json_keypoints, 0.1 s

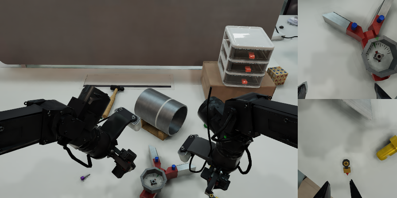R 289 -158 69, 2 6 -100, 82 -58 -2, 23. L 331 68 108, 31 -43 -85, -72 -69 9, 75. Camera -43 1 606, 77 0 -63, 0 -100 0
{"right": {"points": [286.6, -165.0, 188.9, 271.5, -145.4, 69.5, 306.8, -170.4, 68.8]}, "left": {"points": [294.6, 119.8, 210.2, 297.2, 35.9, 112.3, 365.4, 101.1, 104.0]}}

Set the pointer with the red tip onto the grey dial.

{"right": {"points": [286.4, -165.7, 187.1, 269.1, -151.6, 67.1, 304.6, -178.6, 67.1]}, "left": {"points": [311.0, 183.8, 205.4, 308.9, 82.8, 124.9, 392.3, 128.8, 121.4]}}
